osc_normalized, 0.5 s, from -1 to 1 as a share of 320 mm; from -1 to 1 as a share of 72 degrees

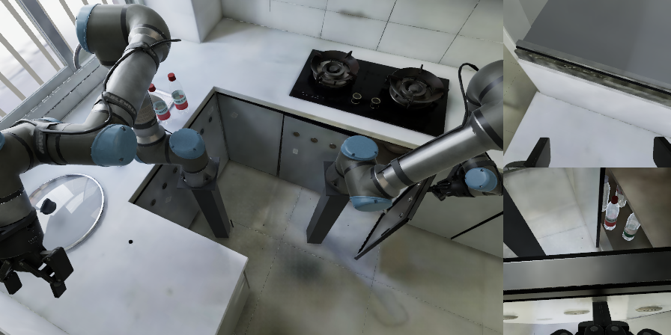R 24 -701 633, 35 44 -83, 78 -62 0, 0. L -530 435 1175, -57 0 -82, 0 100 0, 87. Camera -563 1 1723, 52 7 -85, 7 -100 -4

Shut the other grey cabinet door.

[0.174, 0.171, 0.000, 0.006, -0.010, -0.387, 1.00, 0.000, 0.000, 0.000, 0.000, 0.000, 0.000, -0.99]
